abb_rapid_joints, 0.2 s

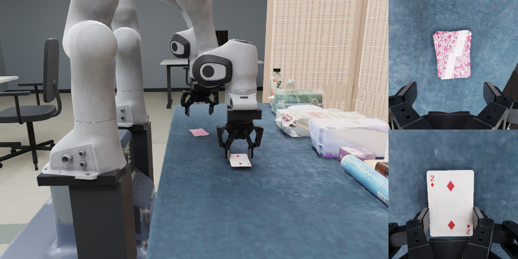R joints 28 15 -16 -153 21 167 37, 401 -198 25, 0 1 -100, -100 0 0, 53. L joints 5 -5 -32 -165 16 150 -9, 289 132 77, -5 23 -97, -98 -22 0, 85. Camera 265 -1096 366, 0 96 -28, 100 -1 -1
T_ROB_R: MoveAbsJ [27.6,15.3,-16.0,-153.4,20.5,167.2,36.9], vmax, fine, tool0;
T_ROB_R: g_MoveTo 53.0;
T_ROB_L: MoveAbsJ [5.2,-5.3,-32.5,-164.8,15.6,150.4,-8.7], vmax, fine, tool0;
T_ROB_L: g_MoveTo 84.9;

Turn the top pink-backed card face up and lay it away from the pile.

T_ROB_R: MoveAbsJ [26.9,15.9,-15.2,-153.2,21.3,167.7,36.2], vmax, fine, tool0;
T_ROB_R: g_MoveTo 12.8;
T_ROB_L: MoveAbsJ [7.1,-0.8,-32.4,-164.1,22.6,152.9,-14.0], vmax, fine, tool0;
T_ROB_L: g_MoveTo 84.8;
